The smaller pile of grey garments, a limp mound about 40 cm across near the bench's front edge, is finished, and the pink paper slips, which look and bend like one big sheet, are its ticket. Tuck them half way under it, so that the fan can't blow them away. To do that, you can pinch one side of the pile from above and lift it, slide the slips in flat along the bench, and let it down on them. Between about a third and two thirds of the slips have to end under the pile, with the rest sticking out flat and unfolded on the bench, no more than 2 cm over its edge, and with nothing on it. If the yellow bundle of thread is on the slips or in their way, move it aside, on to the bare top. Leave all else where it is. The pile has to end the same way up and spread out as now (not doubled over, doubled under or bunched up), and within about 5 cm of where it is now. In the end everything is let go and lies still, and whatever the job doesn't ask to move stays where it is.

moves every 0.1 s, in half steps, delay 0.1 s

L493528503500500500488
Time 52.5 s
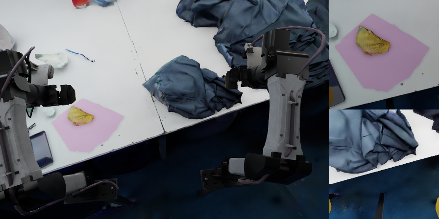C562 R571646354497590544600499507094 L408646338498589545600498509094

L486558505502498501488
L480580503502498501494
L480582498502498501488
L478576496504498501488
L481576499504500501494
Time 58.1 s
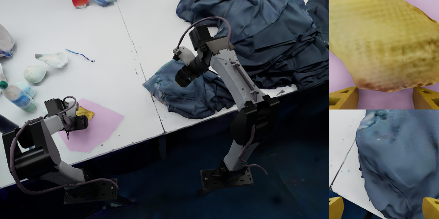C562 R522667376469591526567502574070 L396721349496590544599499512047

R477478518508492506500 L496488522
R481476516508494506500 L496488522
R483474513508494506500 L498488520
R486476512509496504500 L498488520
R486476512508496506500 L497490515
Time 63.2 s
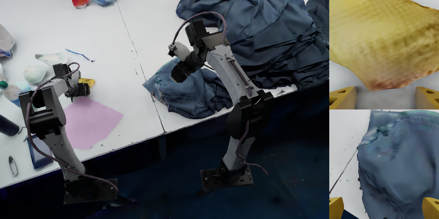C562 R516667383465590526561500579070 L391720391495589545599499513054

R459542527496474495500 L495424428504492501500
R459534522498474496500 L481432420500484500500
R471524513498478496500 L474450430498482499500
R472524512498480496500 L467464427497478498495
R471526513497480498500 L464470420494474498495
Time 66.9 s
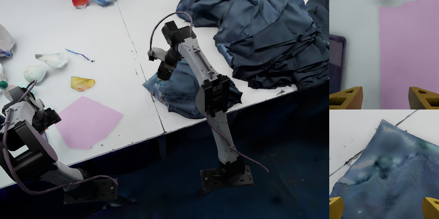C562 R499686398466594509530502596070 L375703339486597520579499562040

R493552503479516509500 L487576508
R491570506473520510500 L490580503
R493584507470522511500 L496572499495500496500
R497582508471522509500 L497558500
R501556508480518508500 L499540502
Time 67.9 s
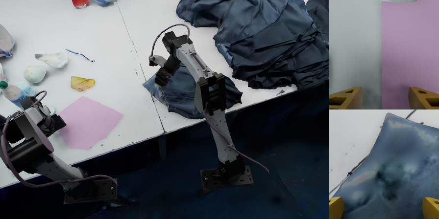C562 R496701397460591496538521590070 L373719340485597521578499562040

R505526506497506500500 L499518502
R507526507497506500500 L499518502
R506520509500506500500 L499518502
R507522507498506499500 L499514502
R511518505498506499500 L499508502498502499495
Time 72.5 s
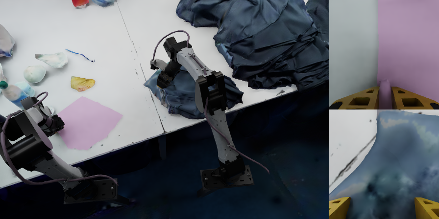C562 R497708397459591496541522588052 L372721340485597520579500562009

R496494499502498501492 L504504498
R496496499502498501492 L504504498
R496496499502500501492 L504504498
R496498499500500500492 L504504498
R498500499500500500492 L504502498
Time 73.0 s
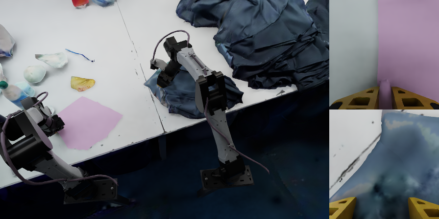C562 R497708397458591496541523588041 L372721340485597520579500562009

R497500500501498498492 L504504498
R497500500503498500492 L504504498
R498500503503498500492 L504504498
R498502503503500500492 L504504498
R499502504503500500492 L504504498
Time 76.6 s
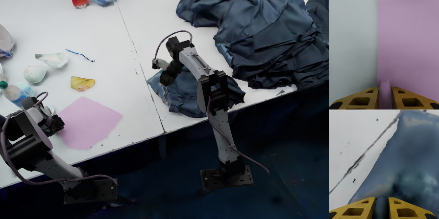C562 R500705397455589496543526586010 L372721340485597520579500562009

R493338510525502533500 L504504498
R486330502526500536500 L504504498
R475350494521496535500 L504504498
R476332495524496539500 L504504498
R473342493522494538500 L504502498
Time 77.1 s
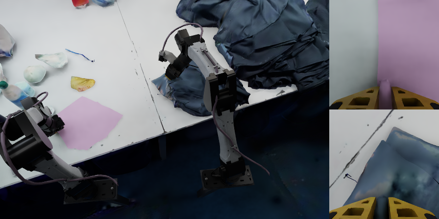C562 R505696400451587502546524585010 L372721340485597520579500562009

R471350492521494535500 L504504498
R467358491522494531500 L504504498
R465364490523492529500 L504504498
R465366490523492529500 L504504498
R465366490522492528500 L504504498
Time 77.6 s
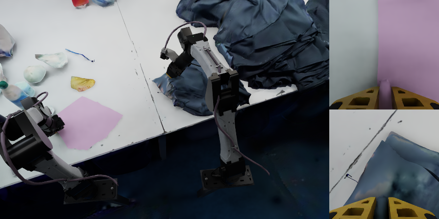C562 R506693400449586503546525585010 L372721340485597520579500562009

R465374490520492527500 L504504498
R465392490518492526500 L504504498
R467412491515492523500 L504504498
R471434492510494520500 L504504498
R477460494505496514500 L504504498
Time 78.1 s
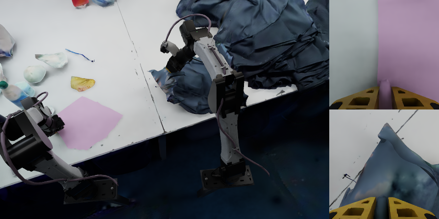C562 R504680399442581509543521588010 L372721340485597520579500562009

R485482497501498508500 L504504498
R491496499 L504504498
R493498500 L504504498
R496500499 L504504498
L504504498
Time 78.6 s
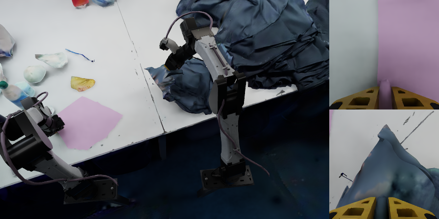C562 R503678399439578510542522588010 L372721340485597520579500562009

L504504498
L504504498
L504504498
L504504498
L504504498
L504504498
L518492506
L532482513
L557482527
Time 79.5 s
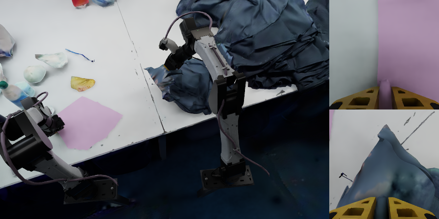C562 R502678399439578509542522588010 L372721340484597519579501562009

L580482540
L597484547506498495500
L601484548507496493500
L600484542507494493500
L598484541509492491500
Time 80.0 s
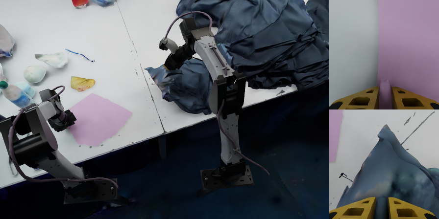C562 R502678399439578509542522588010 L387721347482597516580505559009

L598484541509492491500
L597484543509492491500
L595484546509492491500
L594484551509490491500
L594484551509490491500
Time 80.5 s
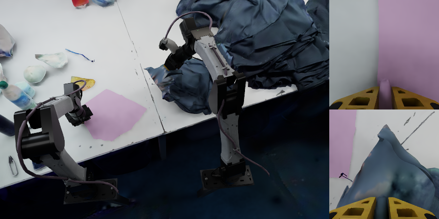C562 R502678399439578509542522588010 L404721354482597516581505559009

L597484550509490491500
L597484550509492491500
L598486549507492493500
L597486547507492493500
L599486547509492491500
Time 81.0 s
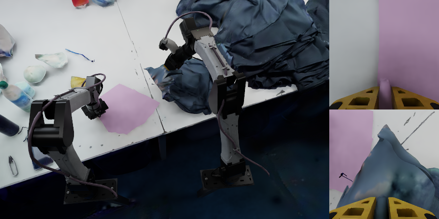C562 R502678399439578509542522588010 L420721362481597516581506559009

L600486545507492490500
L594486541507492490500
L596488542507492490500
L598488541504492491500
L578488532504492491500
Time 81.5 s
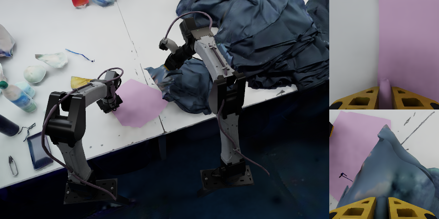C562 R502678399439578509542522588010 L435721370480597517580506560009

L576490528505494489500
L574490524505494489500
L577490526505496489500
L564490517503496490500
L557492514503496490500
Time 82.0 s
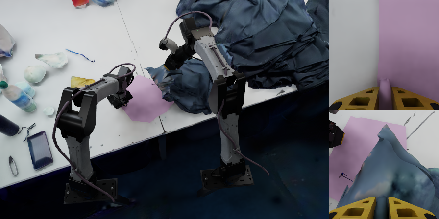C562 R502678399439578509542522588010 L445721375480596518579505561009

L553492511503496490500
L555492513503498490500
L555492510503498490500
L551492507501498488500
L548492505501498488500
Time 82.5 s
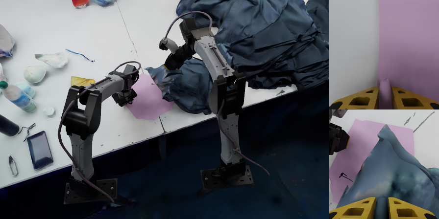C562 R502678399439578509542522588010 L449721378480596518579505561009

L548494505501498488500
L550494506501498488500
L546494504501498488500
L542494500500498490500
L538494498500498490500
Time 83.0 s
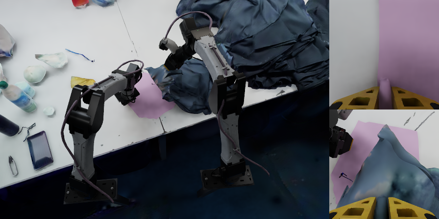C562 R502678399439578509542522588010 L451721379480596518579505562009

L536494499500498490500
L534494497501500488500
L534494497501500488500
L530494497501500491500
L524494498501500491500
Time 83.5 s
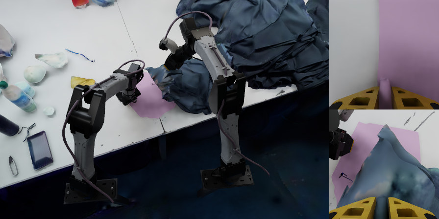C562 R502678399439578509542522588010 L454721379480596518578504562009

L516494499500500493500
L507494500
L503494502
L502494501
L499494502
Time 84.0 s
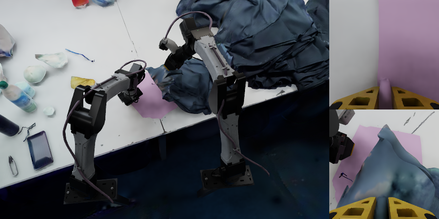C562 R502678399439578510542522588010 L456721379483597518578502563009

L499494502
L499496502
L499496502
L497496500
L497496500
L497496500
L499496502
L497496500
L499496502502502501530
L497496500502500501530
L493496503502500504517
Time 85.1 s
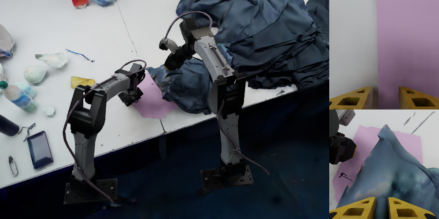C562 R502678399439578510542522588010 L457721378485597518578501562038

L493496503
L493496503
L493496503
L480470498
L465444490
L459426488
R490514497 L445426480506506502500
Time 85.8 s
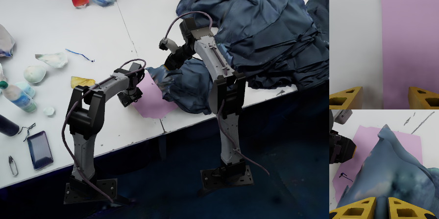C562 R502678399439578510542522588010 L455715377485597518579501561039

R479528495498498499500 L431440470505512504500
R475540487 L427460457501516506500
R475554477489500495500 L428466456501518506500
R475558477489500495500 L430468457502522504500
R478558476489502495500 L432468458503522502500
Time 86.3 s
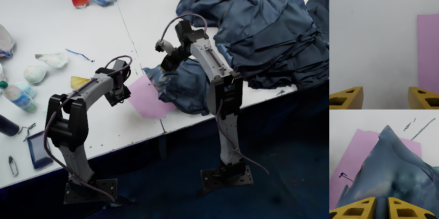C562 R497682400439578511540519590010 L442704369485596522584501555039

R481558479489502495500 L433466456503524502500
R484558478489502495500 L435468453503524502500
R486558478489502495500 L438470453503524502500
R491560479486500492500 L438472456502526501500
R495560479485500489500 L442474458502526501500
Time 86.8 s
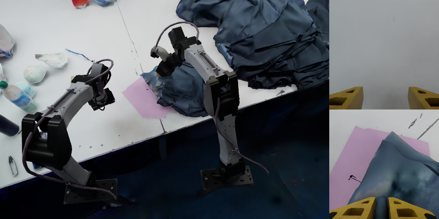C562 R493689399440579512541518589010 L428695361485595528590501544039

R498560482485498489500 L448480460500524500500
R498562482484498488500 L463488466500520500500
R502576484481498486500 L482500477497516498500
R504584488480498483500 L496508485495510496500
R509590494481498482500 L503514490495506496500
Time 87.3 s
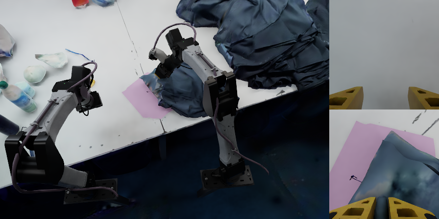C562 R492691397443582509541519589010 L420690356487594533594501535039

R511584495484498484500 L500514490495502496500
R514580498486498485500 L500512490495502496500
R516576499487498483500 L500510493
R517580500487498483500 L500510493
R519584501488498482500 L499506494
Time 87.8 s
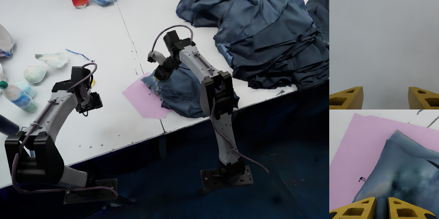C562 R491694397446584506541520589010 L420691355488594531594501533039

R520586500488498482500 L500504497
R522586501487498481500
R521580498488498482500
R521576498489498485500
R521572498489498485500
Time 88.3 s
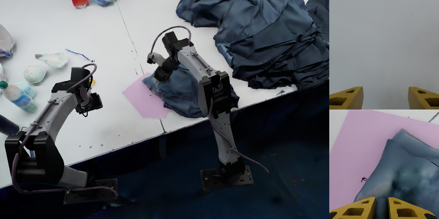C562 R491697397449586504541520589010 L421692355489594531594501533039

R521572498488498486500
R521572498489498487500
R520572497489498487500
R518564496491498489500
R515552496493500490500
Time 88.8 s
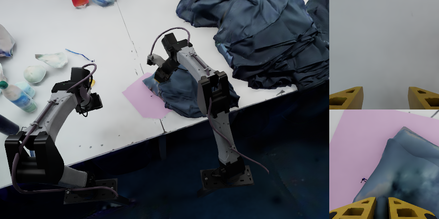C562 R492701397451587502540521589010 L420692355489594531594501533039

R512532497496500492500
R511520495496500495500
R506516495
R505512494
R505510494
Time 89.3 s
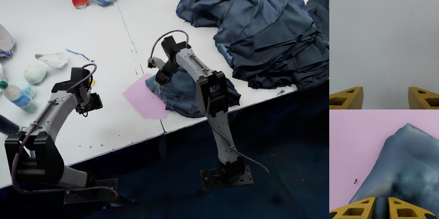C562 R493705397454589501541520589010 L420692355489594531594501533039

R502506494
R501502496
hold
hold
hold
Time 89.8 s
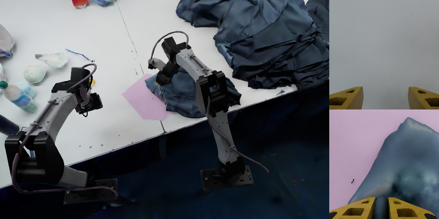C562 R493705397455589501541520589010 L420692355489594531594501533039

R498498499498502503530
R498498499499502502530
R500500500497502500516
hold
R497498500
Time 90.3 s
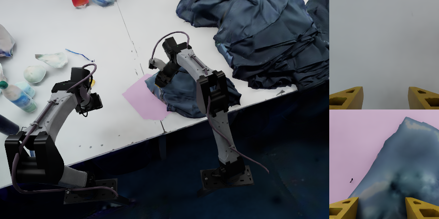C562 R494706396454589500541522589039 L420692355489594531594501533039

R496496502
R503456492503500502500
R510414483504502505500
R530386472506508505500
R547360472514516505500
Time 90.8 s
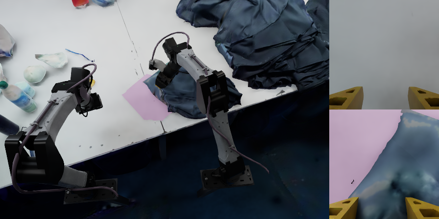C562 R495704393455589496541525588039 L420692355489594531594501533039

R564360472519524504500
R570376474520528502500
R569400476520528500500
R570416474517528497500
R573422474516530494500
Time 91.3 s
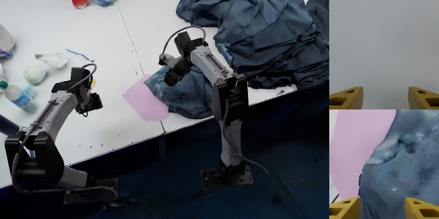C562 R508688385456590506554521582039 L420692355489594531594501533039

R572420475518530496500
R574416477521530495500
R576416473521530495500
R573420474521530495500
R574422472518530496500
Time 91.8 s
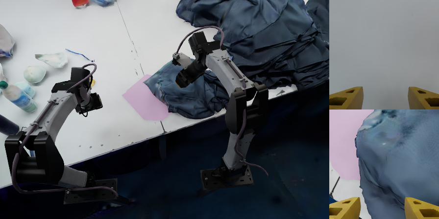C562 R522679379462591517568515572039 L420692355489594531594501533039

R577426469518530496500
R578430467516528494500
R577430465517530493500
R577430465517528493500
R573434464515528493500
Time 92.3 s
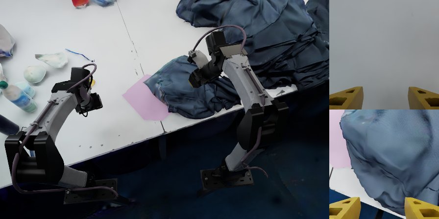C562 R537670373469591528580509559039 L420692355489594531594501533039

R553446474514520495500
R544454477514518495500
R541460478511516495500
R542460476511516495500
R537458480514514495500
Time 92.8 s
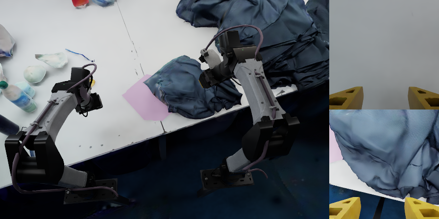C562 R545665369475591532586505550039 L420692355489595531594501533039

R530460482512512497500
R527464483512510497500
R524466483512510497500
R524464483512510497500
R523464482511510498500
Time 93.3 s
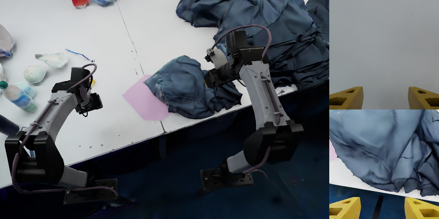C562 R549662368478591535588503547039 L420692355489595531594501533039

R522466484511510498500
R517468487511508498500
R514470488511506498500
R511472488511504498500
R510472490511504498500
